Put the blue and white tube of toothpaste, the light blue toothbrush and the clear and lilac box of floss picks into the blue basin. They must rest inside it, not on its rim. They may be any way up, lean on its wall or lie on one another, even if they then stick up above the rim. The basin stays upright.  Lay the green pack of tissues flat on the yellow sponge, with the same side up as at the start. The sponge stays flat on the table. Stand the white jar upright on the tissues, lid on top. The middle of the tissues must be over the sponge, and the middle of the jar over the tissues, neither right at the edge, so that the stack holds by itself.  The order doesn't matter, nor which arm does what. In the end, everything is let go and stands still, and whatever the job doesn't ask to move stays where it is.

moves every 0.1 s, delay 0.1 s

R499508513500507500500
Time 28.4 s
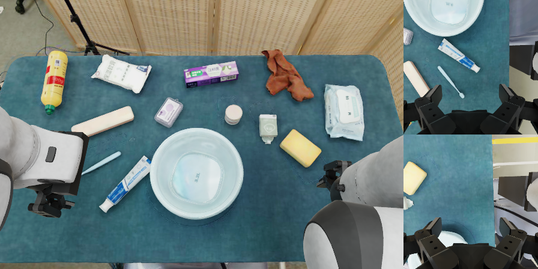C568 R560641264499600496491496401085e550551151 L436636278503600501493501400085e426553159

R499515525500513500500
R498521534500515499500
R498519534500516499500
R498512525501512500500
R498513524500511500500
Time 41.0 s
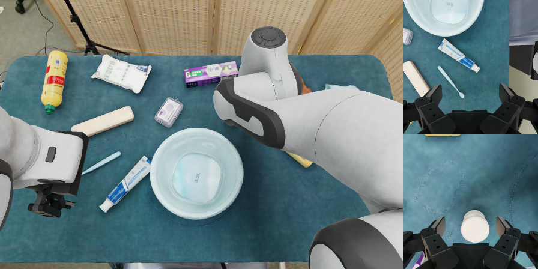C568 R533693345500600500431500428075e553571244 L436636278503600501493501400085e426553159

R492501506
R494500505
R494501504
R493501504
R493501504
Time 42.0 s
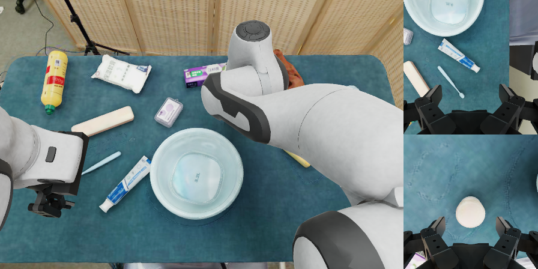C568 R527693349500600500431500428075e550574247 L436636278503600501493501400085e426553159

hold
hold
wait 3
R499512500
R499520500
R499521501
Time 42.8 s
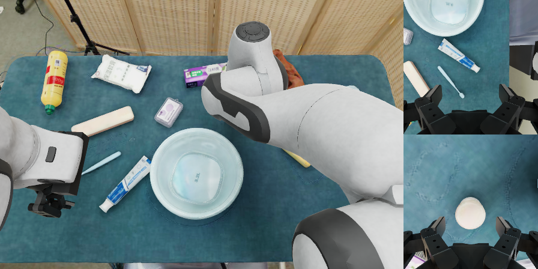C568 R527696349500600499431499428075e550575248 L436636278503600501493501400085e426553159

R500514501
R501509501
R500510501
R500511501
R500508501
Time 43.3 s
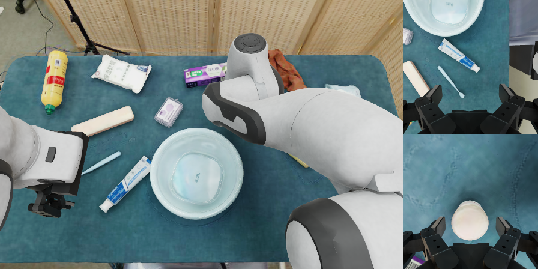C568 R527704349500600499431499428075e550579251 L436636278503600501493501400085e426553159

R500506501
R500507501
R500505501
R500503501
R501501501
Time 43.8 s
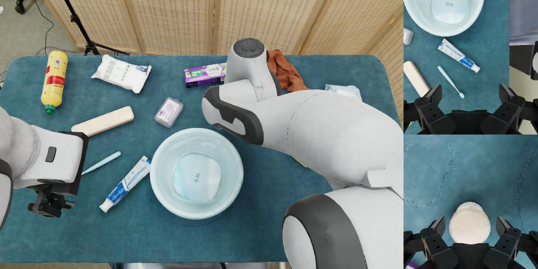C568 R527707349500600499431499428075e550581252 L436636278503600501493501400085e426553159

R501501500501500500460
R500502500501500500460
R500501500501500500460
R500500500500500500460
R500500500500500500460
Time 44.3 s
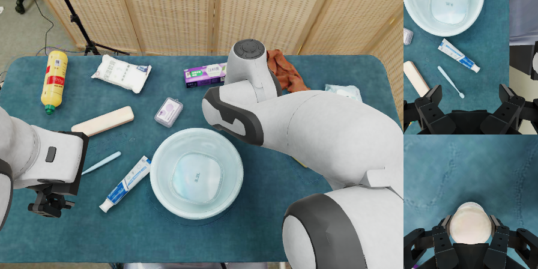C568 R527707349500600500431500428053e550581252 L436636278503600501493501400085e426553159

R500500500500500500460
R500500500500500500460
R501488500500500500460
R501476500
R506470496
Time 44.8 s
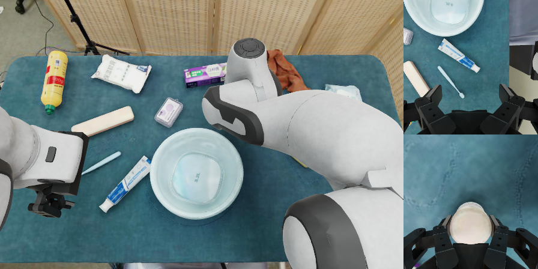C568 R527705349500600500431500428052e550580251 L436636278503600501493501400085e426553159

R510474492
R508490493
R501498497
R497501499
hold
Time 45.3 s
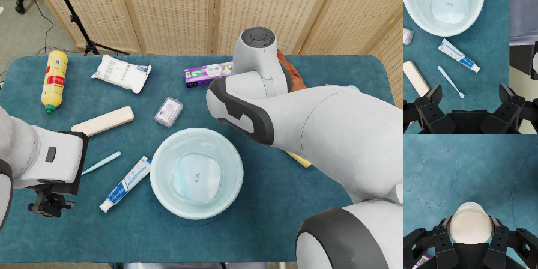C568 R530697347500600499431500428052e551574247 L436636278503600501493501400085e426553159

hold
hold
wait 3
R510494494
R520488489
R529487485
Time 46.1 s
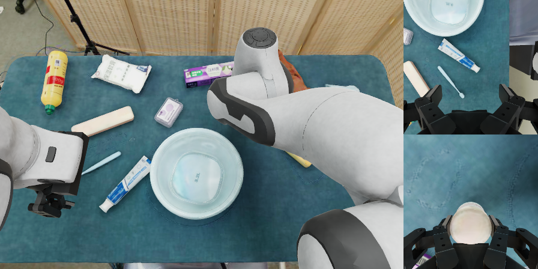C568 R532696346500600500431500428052e552573246 L436636278503600501493501400085e426553159

R529491484
R528497483
R529498483
R529497484
R529498483
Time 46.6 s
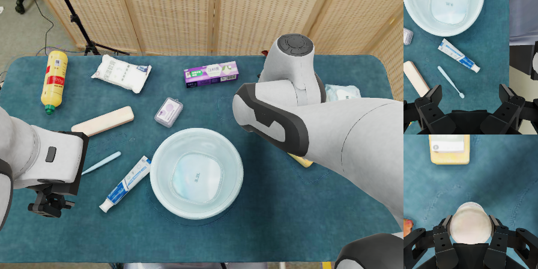C568 R548692338500600500431500428052e557565239 L436636278503600501493501400085e426553159

R529499483
R530500483
R530500484
R529501483
R529501483
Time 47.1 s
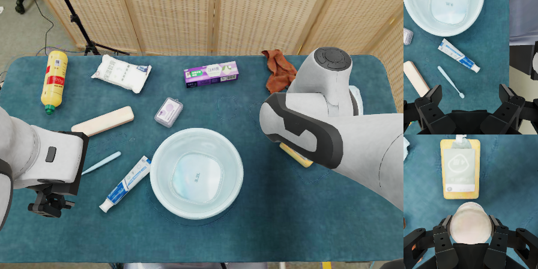C568 R564692329500600500431500428052e561561233 L436636278503600501493501400085e426553159

R528502484
R524502487
R518502490
R513502492
R511501494
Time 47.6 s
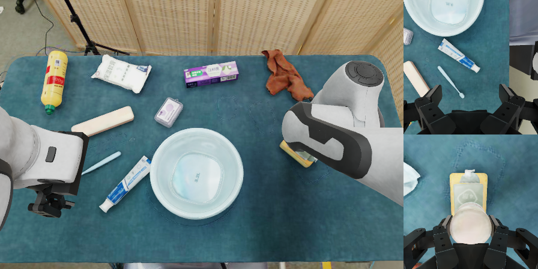C568 R577693322500600500431500428052e564559229 L436636278503600501493501400085e426553159

R506501497
R503501499
R502501499
R502504499
R501507499
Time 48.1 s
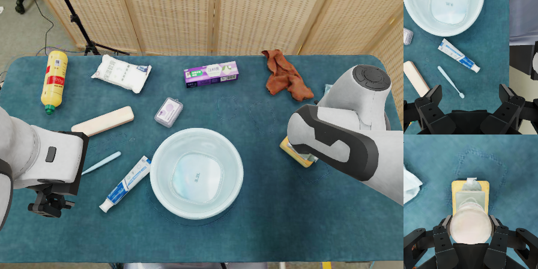C568 R580693320500600500431500428052e565559229 L436636278503600501493501400085e426553159

R500509500
R500509501
R500508501
R500505501
R501503501
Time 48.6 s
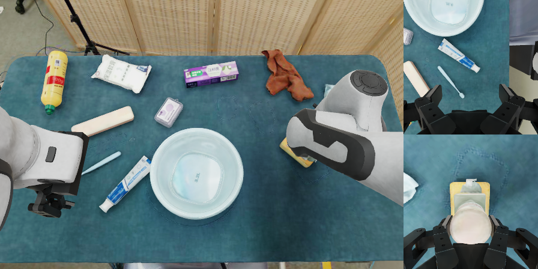C568 R580697320499600500431499428052e566560230 L436636278503600501493501400085e426553159

hold
hold
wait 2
R500500501500500500523
R500500501500500500523
R500499501500500500523
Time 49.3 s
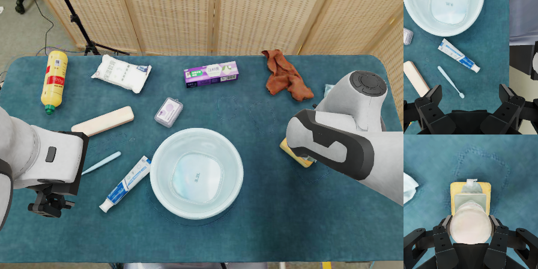C568 R580697320500600500431500428055e566560230 L436636278503600501493501400085e426553159

R500499500500500500517
R499488499500500500508
R499476499
R499456498
R499447498
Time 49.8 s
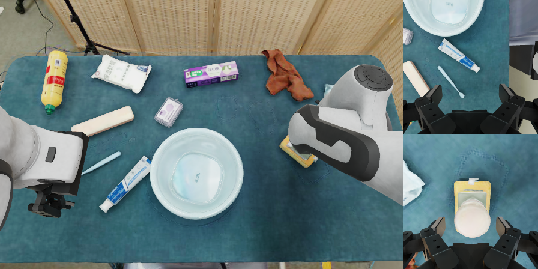C568 R580690321500600501431501428075e565558227 L436636278503600501493501400085e426553159

R499443498
R499445498
R499470498
R499493498
R499508499
